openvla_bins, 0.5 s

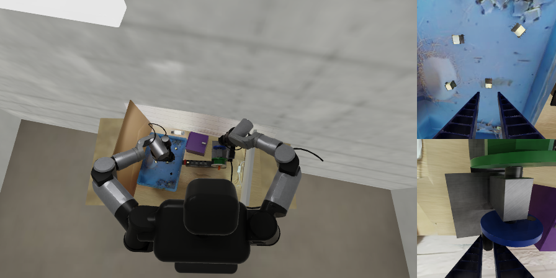R 98 31 1324, -18 29 94, -98 -9 -16, 17. L -253 130 1337, -1 30 96, 100 7 -1, 30. Camera 1362, 1 -30 -95

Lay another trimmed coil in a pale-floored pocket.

128 128 128 128 128 128 0 128 134 147 126 127 132 0
